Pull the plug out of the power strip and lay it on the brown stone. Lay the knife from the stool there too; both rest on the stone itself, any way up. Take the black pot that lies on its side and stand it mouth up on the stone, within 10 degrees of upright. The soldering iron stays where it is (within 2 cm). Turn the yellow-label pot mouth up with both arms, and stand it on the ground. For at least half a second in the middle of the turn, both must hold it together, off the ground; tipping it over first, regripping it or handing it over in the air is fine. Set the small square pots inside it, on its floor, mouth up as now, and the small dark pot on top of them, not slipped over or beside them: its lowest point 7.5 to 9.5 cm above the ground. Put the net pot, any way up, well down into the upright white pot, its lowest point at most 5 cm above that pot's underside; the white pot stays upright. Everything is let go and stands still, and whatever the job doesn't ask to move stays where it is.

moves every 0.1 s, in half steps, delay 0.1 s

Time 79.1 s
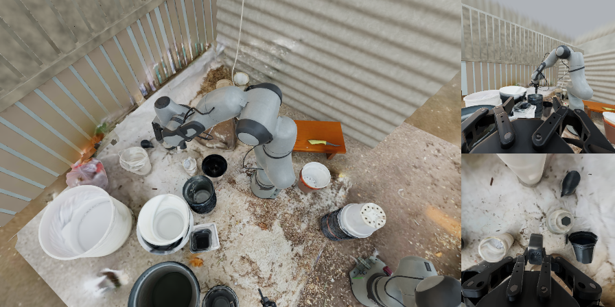C563 R426765406498600506465494594034e521642360 L508699234461490592592500539088e625644220

R502458500
R504486499
R502496500
hold
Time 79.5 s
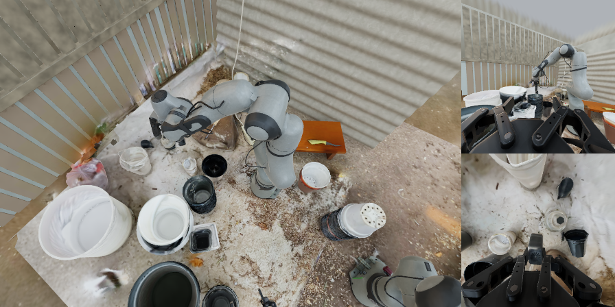C563 R426758406499600506465494594034e527640363 L508699234461490592592500539088e625644220

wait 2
R513500494500504500490
R522498486500506500490
R548492470498510500490
R566488458498514500490
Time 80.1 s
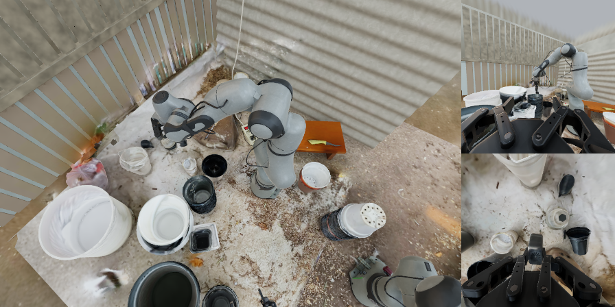C563 R429758404500600506469494595034e532640364 L508699234461490592592500539088e625644220

R588490446498516500490
R598492443496520501490
R603496438496520501490
R601496440498520500490
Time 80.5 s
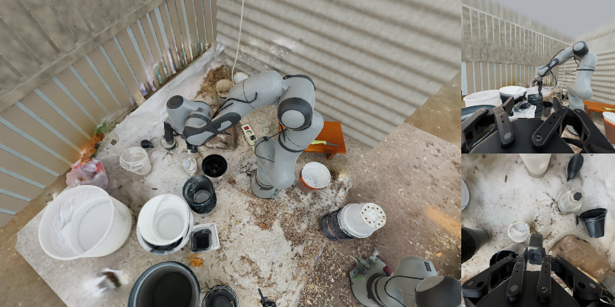C563 R447756393500600503482497598034e554641372 L508699234461490592592500539088e625644220

R599498440498520500490
R594498443498520500490
R577498454498516500490
R565498465498512500490
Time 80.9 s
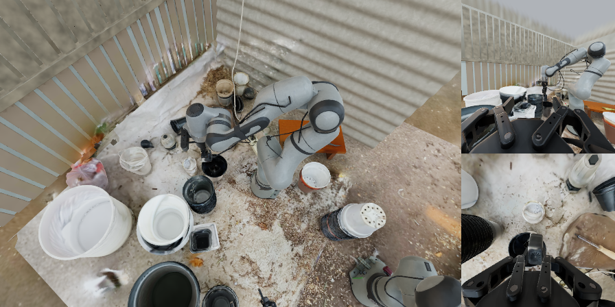C563 R467755380501600500496500600034e578648373 L508699234461490592592500539088e625644220

R541500477498508500490
R530498483500506502490
R513500492
R506500497
